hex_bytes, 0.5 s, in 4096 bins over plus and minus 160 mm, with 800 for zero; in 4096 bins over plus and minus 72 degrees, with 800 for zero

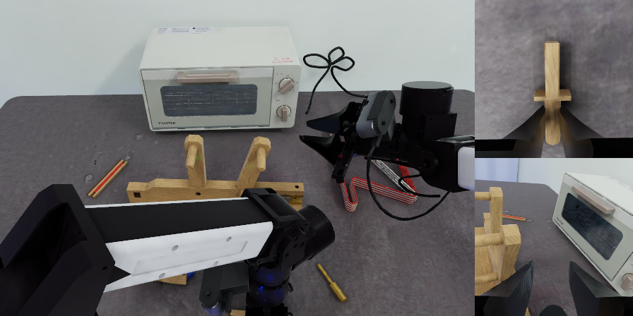R 123 400 489, -84 25 49, 45 -19 87, 32. L 46 590 260, 1 100 0, 7 0 100, 13. Camera 606, 0 69 73, 100 0 0

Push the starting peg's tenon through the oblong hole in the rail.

800800800800800800A1783A81A76C801801833FFF
